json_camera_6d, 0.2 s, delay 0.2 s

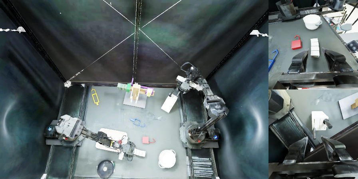R 365 11 1183, -24 70 67, -85 -49 21, 48. L 8 446 1084, 82 43 38, -25 87 -43, 48. Camera 1227, 3 -44 -90
{"right": {"position": [0.365, 0.011, 1.183], "rotation": [-0.474, 0.521, -0.710, -0.848, -0.488, 0.209], "gripper": 0.048}, "left": {"position": [0.008, 0.446, 1.084], "rotation": [0.510, -0.254, -0.822, -0.254, 0.868, -0.426], "gripper": 0.048}}

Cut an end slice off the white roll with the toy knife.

{"right": {"position": [0.364, 0.015, 1.191], "rotation": [-0.477, 0.489, -0.730, -0.842, -0.493, 0.220], "gripper": 0.048}, "left": {"position": [0.008, 0.445, 1.084], "rotation": [0.510, -0.255, -0.822, -0.251, 0.869, -0.426], "gripper": 0.048}}
